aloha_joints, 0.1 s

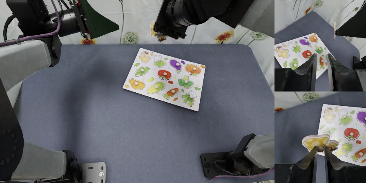R joints 41 89 88 -47 27 50, 342 -28 248, 75 5 -66, -21 -93 -30, 13. L joints 4 89 51 38 72 -34, 361 104 250, 36 -93 0, -77 -30 56, 18. Camera -25 77 565, 48 -7 -88, -8 -100 4
[0.067, 1.553, 0.887, 0.667, 1.261, -0.593, 0.21, 0.712, 1.556, 1.539, -0.819, 0.465, 0.876, 0.14]

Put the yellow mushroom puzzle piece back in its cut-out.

[0.160, 1.527, 0.875, 0.646, 1.265, -0.567, 0.22, 0.688, 1.632, 1.600, -0.850, 0.408, 0.688, 0.00]
